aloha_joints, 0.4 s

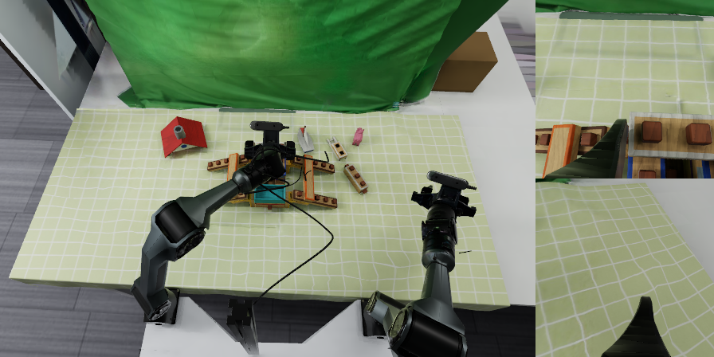R joints -24 66 -35 -35 9 24, 300 -458 191, 69 -43 -58, -37 -90 23, 56. L joints -46 116 -98 43 52 -67, 445 19 159, 69 4 -72, 4 -100 -1, 91. Camera -83 -6 977, 45 3 -89, 5 -100 0
[-0.811, 2.031, -1.703, 0.753, 0.901, -1.167, 0.91, -0.428, 1.153, -0.609, -0.607, 0.157, 0.412, 0.56]

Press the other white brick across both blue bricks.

[-0.660, 1.742, -1.485, 0.606, 0.884, -0.919, 0.92, -0.337, 1.496, -0.718, -1.340, -0.309, 0.895, 0.57]
